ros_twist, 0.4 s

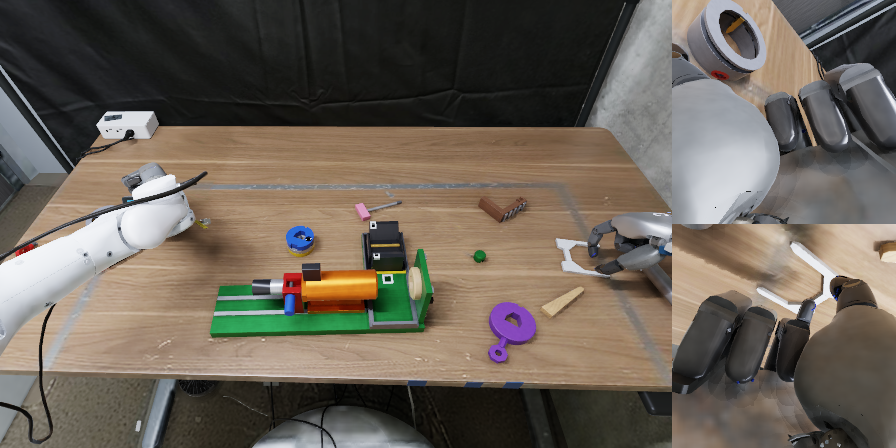R 509 -475 42, 2 14 -99, -99 16 0, 23, tips -55 -149 226, -53 -180 226, -27 -140 130, -8 -146 122, 9 -152 116. L 624 482 52, -11 93 -34, 99 12 -1, 90, tips -73 122 218, -77 229 216, -28 152 127, -8 158 118, 9 162 111. Camera 64 4 642, 67 3 -74, 2 -100 -2

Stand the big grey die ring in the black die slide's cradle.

right_twist: {linear: {x: 0.000, y: 0.000, z: 0.000}, angular: {x: 0.00, y: 0.00, z: 0.00}}
right_gripper: {position: 0.022}
right_thumb: {thumb_x: 0.000, thumb_y: 0.000, thumb_z: 0.000}
right_index: {index_x: 0.000, index_y: 0.000, index_z: 0.000}
right_middle: {middle_x: 0.000, middle_y: 0.000, middle_z: 0.000}
right_ring: {ring_x: 0.000, ring_y: 0.000, ring_z: 0.000}
right_little: {little_x: 0.000, little_y: 0.000, little_z: 0.000}
left_twist: {linear: {x: -0.001, y: 0.044, z: -0.016}, angular: {x: 0.02, y: 0.00, z: -0.06}}
left_gripper: {position: 0.092}
left_thumb: {thumb_x: 0.000, thumb_y: 0.000, thumb_z: 0.000}
left_index: {index_x: 0.000, index_y: 0.000, index_z: 0.000}
left_middle: {middle_x: 0.000, middle_y: 0.000, middle_z: 0.000}
left_ring: {ring_x: 0.000, ring_y: 0.000, ring_z: 0.000}
left_little: {little_x: 0.000, little_y: 0.000, little_z: 0.000}
